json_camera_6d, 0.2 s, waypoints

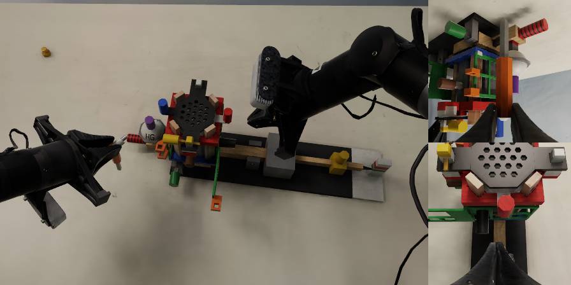R 67 -35 614, -58 28 76, 16 -88 45, 0. L -165 8 609, 59 -23 77, -67 -68 31, 13. Camera 705, 1 -44 -90
{"right": {"position": [0.067, -0.035, 0.614], "rotation": [-0.800, -0.377, -0.466, 0.156, -0.881, 0.446], "gripper": 0.000}, "left": {"position": [-0.165, 0.008, 0.609], "rotation": [-0.454, 0.698, 0.554, -0.665, -0.679, 0.311], "gripper": 0.013}}

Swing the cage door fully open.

{"right": {"position": [0.065, -0.030, 0.615], "rotation": [-0.794, -0.413, -0.446, 0.199, -0.870, 0.451], "gripper": 0.000}, "left": {"position": [-0.160, 0.005, 0.604], "rotation": [-0.456, 0.695, 0.556, -0.662, -0.682, 0.310], "gripper": 0.000}}
